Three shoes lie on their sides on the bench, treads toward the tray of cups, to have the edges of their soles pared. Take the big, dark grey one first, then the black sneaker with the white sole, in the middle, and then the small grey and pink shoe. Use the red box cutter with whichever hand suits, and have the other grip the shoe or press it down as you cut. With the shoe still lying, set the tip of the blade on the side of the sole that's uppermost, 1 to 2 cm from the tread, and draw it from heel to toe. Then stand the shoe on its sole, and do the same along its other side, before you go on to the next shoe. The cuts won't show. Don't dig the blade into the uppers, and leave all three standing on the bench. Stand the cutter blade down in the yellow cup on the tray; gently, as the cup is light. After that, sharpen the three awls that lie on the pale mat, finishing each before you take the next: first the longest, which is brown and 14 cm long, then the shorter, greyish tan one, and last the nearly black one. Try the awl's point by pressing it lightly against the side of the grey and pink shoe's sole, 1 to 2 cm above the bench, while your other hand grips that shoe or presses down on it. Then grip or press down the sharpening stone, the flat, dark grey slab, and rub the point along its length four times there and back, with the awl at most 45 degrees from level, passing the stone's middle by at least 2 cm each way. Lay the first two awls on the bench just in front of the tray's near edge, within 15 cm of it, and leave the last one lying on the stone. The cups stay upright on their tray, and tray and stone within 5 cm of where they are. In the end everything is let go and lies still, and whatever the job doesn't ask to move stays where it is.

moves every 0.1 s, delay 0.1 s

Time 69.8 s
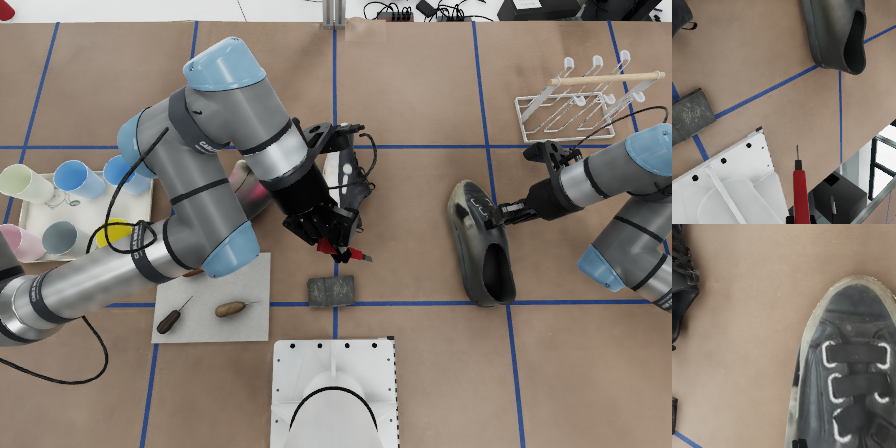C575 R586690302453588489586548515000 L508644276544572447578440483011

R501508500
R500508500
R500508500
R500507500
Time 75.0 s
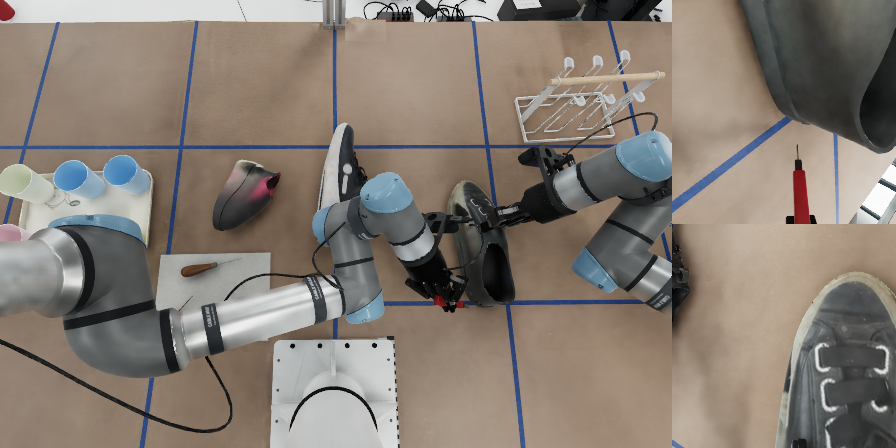C575 R586695303453587489586549515000 L565697260551565444570431483011

R502503500 L509507510
R502503500 L507505514
R502503500 L506503518
R502503500 L505501523
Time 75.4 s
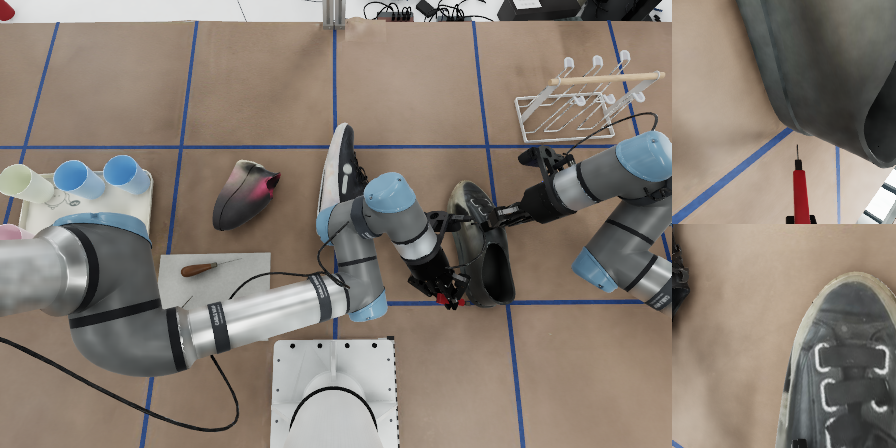C575 R586695303453587489586549515000 L567699261551566444570431483011

R502503500 L504500525
R502503500 L504500524
R502503500 L501500524
R502503500 L499500524502501499490
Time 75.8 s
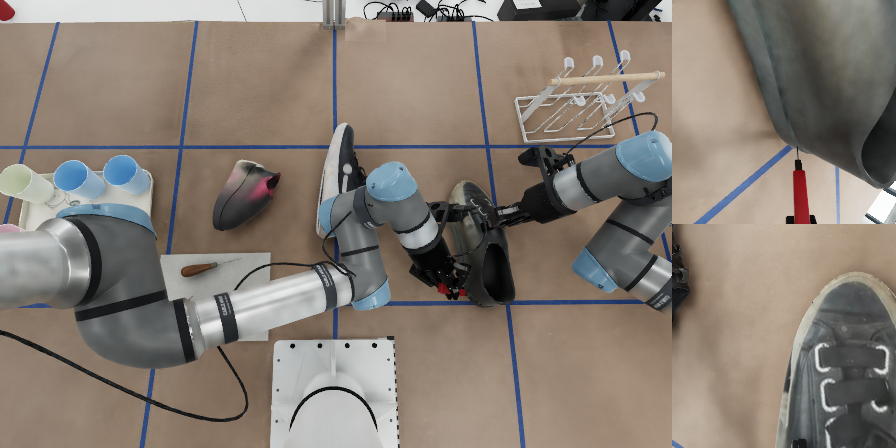C575 R586695303453587489586549515000 L568699267551566444570431483011

R502503500 L498500520
R502503500 L497500521503502499490
R502503500 L497500522503502499490
R502503500 L498500518503502499490
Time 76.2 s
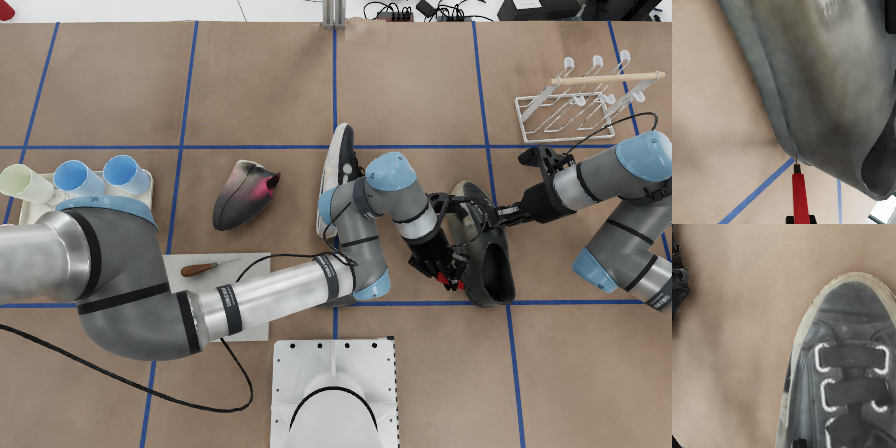C575 R586695303453587489586549515000 L567699272551566445569431481011

R502503500 L498500520503502499490
R502503500 L498500521503502499490
R502503500 L498500518
R502503500 L498500520503501499490
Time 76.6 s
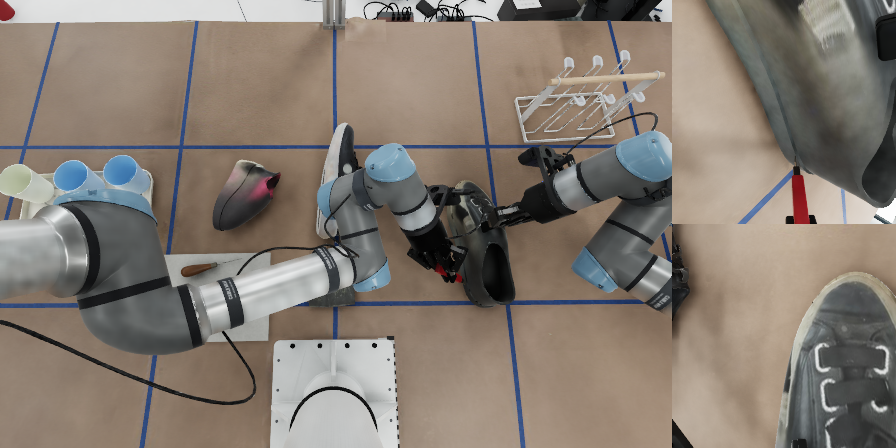C575 R586695303453587489586549515000 L567699276550567445569431478011

R502503500 L498500521503500499490
R502503500 L498500523504500499490
R502503500 L498499524504499499490
R502503500 L499499525504498499490
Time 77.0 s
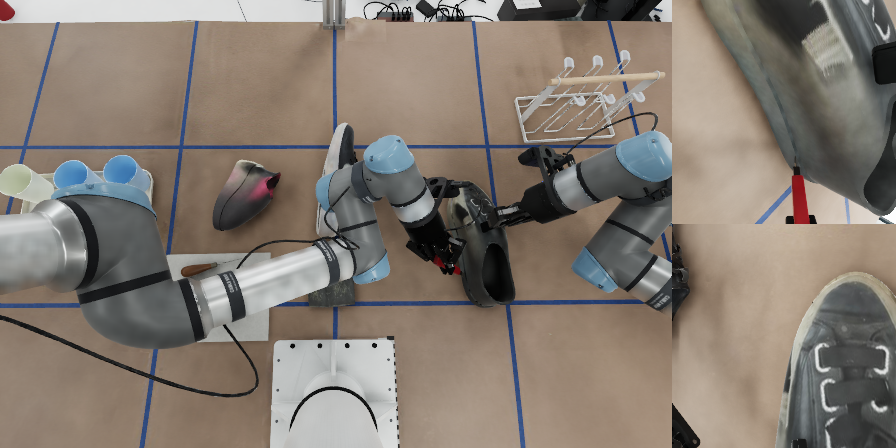C575 R586695303453587489586549515000 L566699281551568447568431476011

R502503500 L499499526504497499490
R502503500 L498500526504497499490
R502503500 L498500526505496499490
R502503500 L498500526505496499490
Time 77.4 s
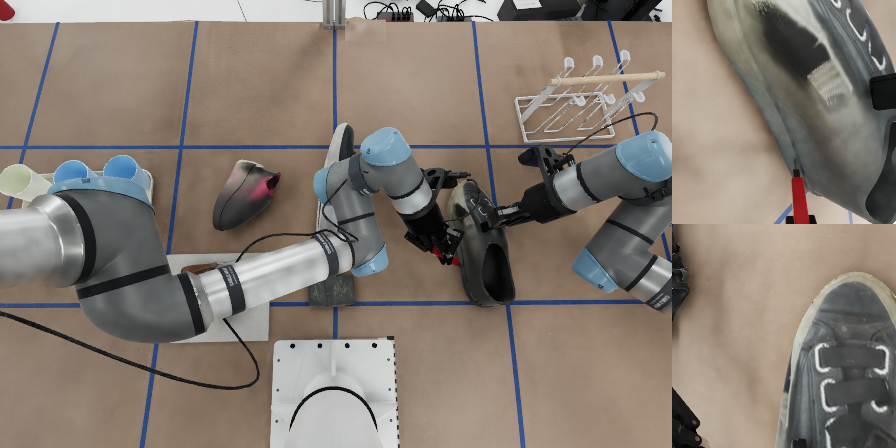C575 R586695303453587489586549515000 L566699286552569450568431475011

R502503500 L498500526505496499490
R502503500 L497500526505496499490
R502503500 L497500526504496499490
R502503500 L496501526504496499490
